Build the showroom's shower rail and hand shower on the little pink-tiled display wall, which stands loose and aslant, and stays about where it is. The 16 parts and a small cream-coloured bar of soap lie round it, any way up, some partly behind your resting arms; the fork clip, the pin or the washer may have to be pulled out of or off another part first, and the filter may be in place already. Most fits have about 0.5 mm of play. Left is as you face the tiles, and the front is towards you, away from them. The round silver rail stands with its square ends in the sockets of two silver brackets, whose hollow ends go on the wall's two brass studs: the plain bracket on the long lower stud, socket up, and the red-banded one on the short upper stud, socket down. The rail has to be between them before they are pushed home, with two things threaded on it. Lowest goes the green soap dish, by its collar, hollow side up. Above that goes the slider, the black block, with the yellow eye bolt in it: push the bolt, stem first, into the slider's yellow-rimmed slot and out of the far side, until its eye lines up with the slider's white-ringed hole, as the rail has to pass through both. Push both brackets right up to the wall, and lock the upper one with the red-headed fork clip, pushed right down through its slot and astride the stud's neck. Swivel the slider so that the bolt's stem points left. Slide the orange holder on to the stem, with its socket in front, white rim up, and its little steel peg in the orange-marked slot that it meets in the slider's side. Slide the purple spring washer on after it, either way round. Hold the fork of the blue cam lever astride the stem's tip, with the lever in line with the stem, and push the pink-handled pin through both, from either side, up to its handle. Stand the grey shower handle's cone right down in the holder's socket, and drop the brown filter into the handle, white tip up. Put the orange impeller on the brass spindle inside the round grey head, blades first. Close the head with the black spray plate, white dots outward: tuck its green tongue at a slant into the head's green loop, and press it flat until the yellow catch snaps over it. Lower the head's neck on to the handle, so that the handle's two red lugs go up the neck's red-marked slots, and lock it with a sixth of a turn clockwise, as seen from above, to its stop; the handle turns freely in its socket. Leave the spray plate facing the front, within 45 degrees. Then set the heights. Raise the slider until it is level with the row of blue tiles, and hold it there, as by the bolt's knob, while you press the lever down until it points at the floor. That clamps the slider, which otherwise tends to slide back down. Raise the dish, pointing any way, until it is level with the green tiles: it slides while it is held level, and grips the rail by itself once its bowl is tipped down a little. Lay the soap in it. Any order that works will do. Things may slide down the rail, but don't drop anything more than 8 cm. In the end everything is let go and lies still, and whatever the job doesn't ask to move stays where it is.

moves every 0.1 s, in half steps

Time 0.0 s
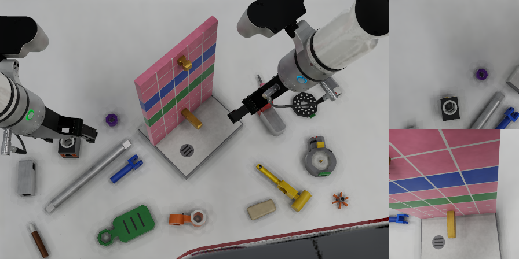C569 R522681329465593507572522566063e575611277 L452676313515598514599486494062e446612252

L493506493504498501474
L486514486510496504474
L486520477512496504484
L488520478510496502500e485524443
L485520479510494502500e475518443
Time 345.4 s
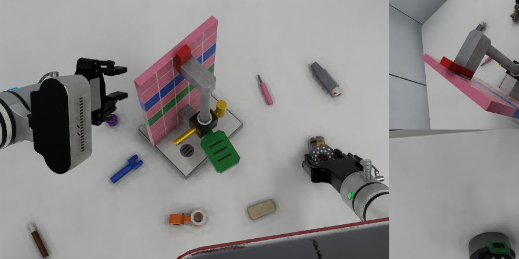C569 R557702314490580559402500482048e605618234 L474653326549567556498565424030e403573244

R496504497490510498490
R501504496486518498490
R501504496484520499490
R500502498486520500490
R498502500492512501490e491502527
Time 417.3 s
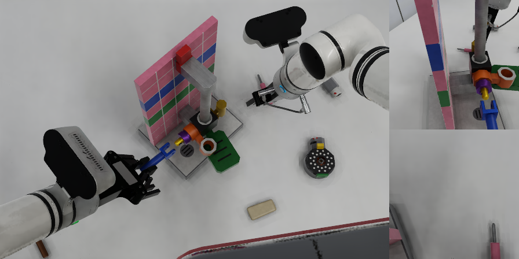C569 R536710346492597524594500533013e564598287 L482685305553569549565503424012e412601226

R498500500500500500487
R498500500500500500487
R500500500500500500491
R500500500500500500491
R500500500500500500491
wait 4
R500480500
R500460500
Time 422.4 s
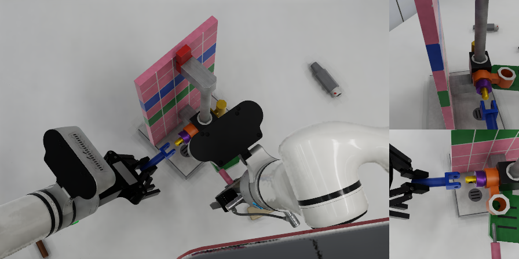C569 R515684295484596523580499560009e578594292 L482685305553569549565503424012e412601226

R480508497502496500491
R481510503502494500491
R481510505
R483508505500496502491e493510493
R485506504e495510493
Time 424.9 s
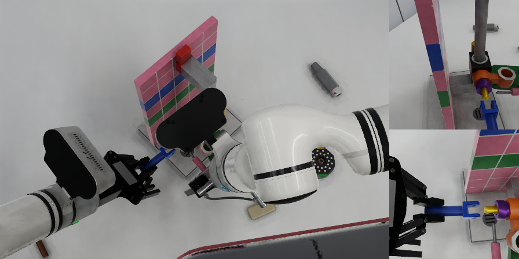C569 R506687302483596523577499564009e571594291 L482685305553569549565503424012e412601226

hold
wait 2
L502500502500500502490
L501502504
L504500503500502502490
L502502502
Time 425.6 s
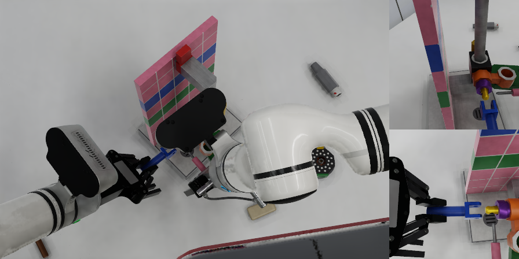C569 R505687301482596523577499564009e571594291 L483686305553570548565504424012e412602226

L503500505
L503500505
L501500504
hold
L499500504
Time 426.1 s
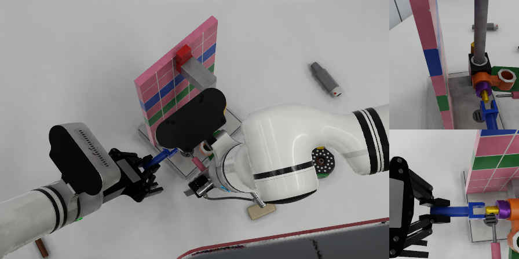C569 R505687301482596523577499564009e571594291 L484685306553570548565504424012e413602227

L501502504
L501502504
L502500502
L501500504
L501500504
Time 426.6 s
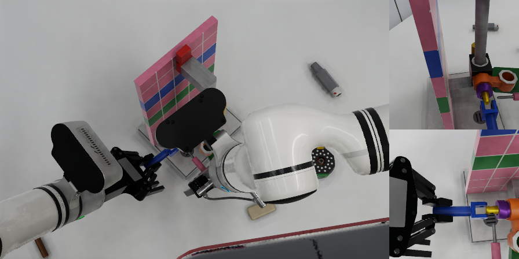C569 R505687301482596523577499564009e571594291 L484685306553570548565504424012e413602227

L501500504
L502502502
L502500502
L502500502
L501500504
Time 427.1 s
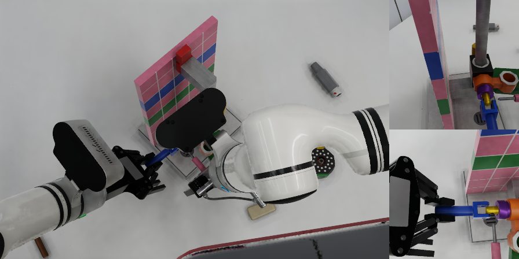C569 R505687301482596523577499564009e571594291 L485685307553570548565504424012e414603228

L503500505
L503500505
L503500505
L503500505
L501500504
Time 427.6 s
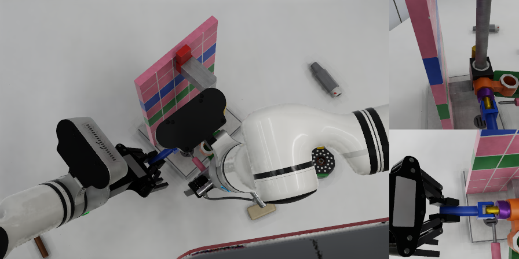C569 R505687301482596523577499564009e571594291 L486685307553570548565504424012e414603228

L502502502
L501502504
L503500505
L501500504
L502500502
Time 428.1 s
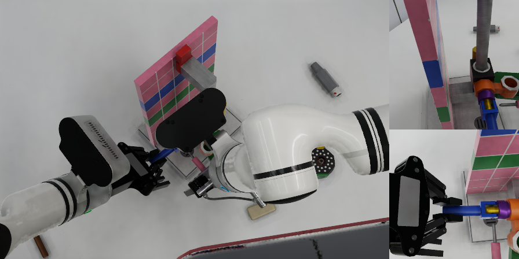C569 R505687301482596523577499564009e571594291 L486685308553570548565504424012e415604229

hold
hold
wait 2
R498500500500498500491
R498500502498496500491
R497500504
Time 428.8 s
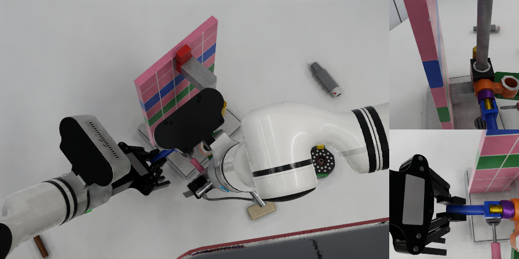C569 R505687301482596522576499565009e571594291 L486686308552570548565504424012e415604229

R499500506
R499500504
R497500504
R497500504
hold
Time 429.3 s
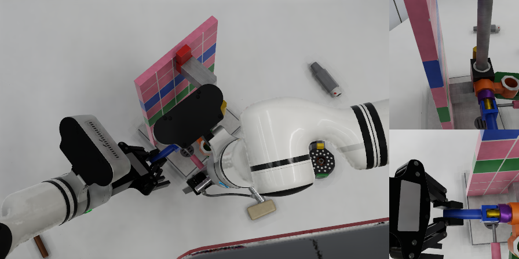C569 R505687302482596522576499565009e570594292 L486686308552570548565504424012e415604229

R496500501
R496500501
R496500501
hold
R496500501
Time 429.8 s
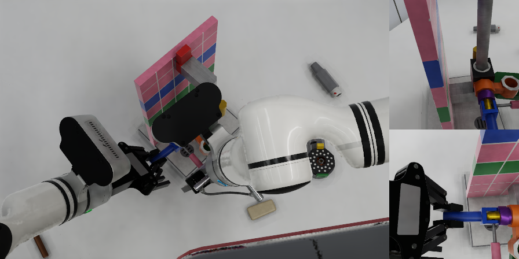C569 R504687303482596522576499565009e570594292 L486686308552570548565504424012e415604229

hold
R496500501
hold
R496500501
R496500501
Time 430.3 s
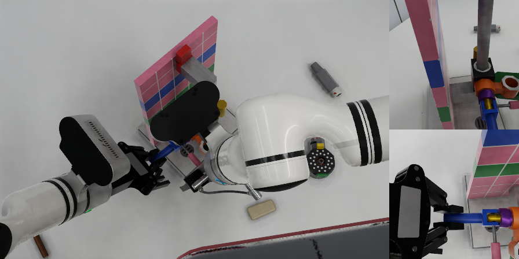C569 R504687303482596522576499565009e569594292 L486686308552570548565504424012e415604229

R495500503
R495500503
R495500503
R495500503
R495500505
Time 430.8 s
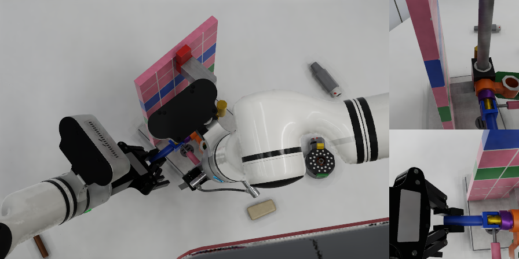C569 R503687304482596522576499565009e569593292 L486686308552570548565504424012e415604229

R500500500
R500500500
hold
hold
hold
R498500502
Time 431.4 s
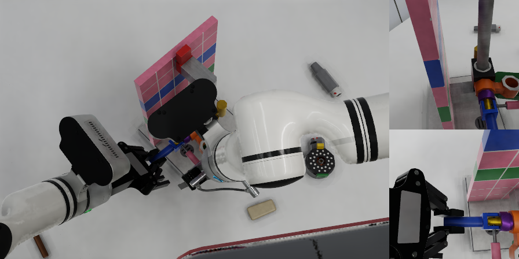C569 R503687304482596522576499565010e569593292 L486686308552570548565504424012e415604229

R497502504
R495500507
R495498507502500502491
R495498507
R495498505
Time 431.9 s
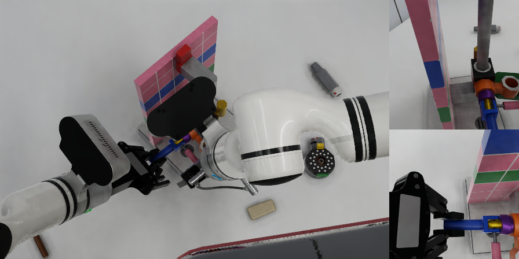C569 R502687305482596522576500565010e568593292 L486685308552570548565504424012e415604229

R495498507
R495498505
R495498505
R495498507
R495498507
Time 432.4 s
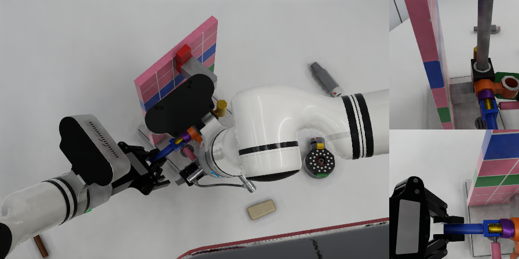C569 R502687306481596522576500565009e568593292 L486685308552570548565504424012e415604229

R495498505
R493498507
R493498507
R493498507
R493498507
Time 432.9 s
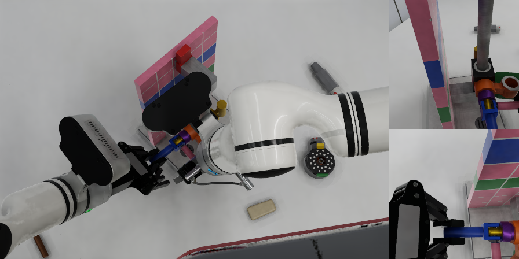C569 R501687307482596522576500565009e567593292 L486686308552570548565504424012e415604229

R495498507e497490506
R495498505e499490506
R495496505
R497498504
R497498504
R497498504
R497498504
R498498502
hold
R498498502502498502514 L500500500500500500514
